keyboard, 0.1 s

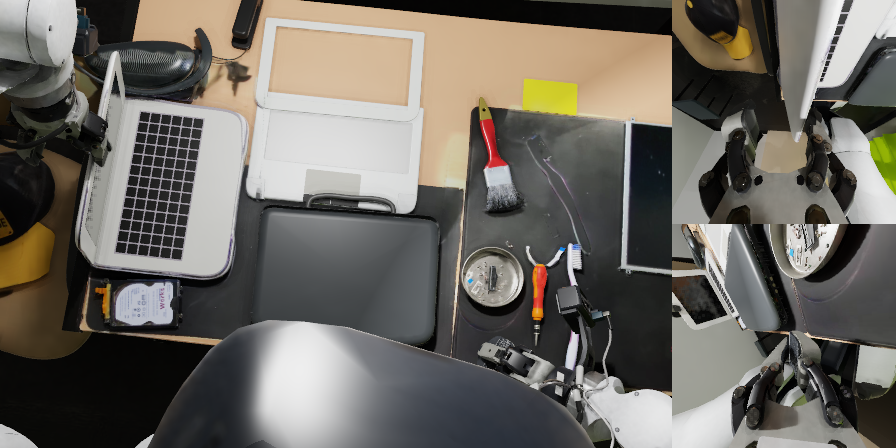R 206 956 22, -63 66 42, 55 75 -36, 0. L -325 801 260, -12 97 -20, 99 10 -12, 62. Camera 1024, 0 98 21, 100 0 0

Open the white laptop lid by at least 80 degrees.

L> a12 r1 w2 l1 x2
